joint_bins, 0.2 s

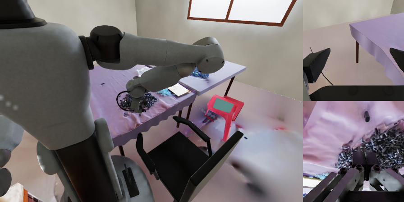R joints -137 25 45 137 -88 -9 -55, 199 -392 67, 44 -25 -86, 59 80 7, 2. L joints 77 -80 -31 -116 -6 23 6, 537 216 194, 96 -14 -25, -15 -99 -1, 98. Camera -465 -146 670, 71 -34 -61, -44 -90 0

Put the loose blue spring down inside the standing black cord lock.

159 123 87 131 113 118 103 0 128 128 128 128 128 128 128 255
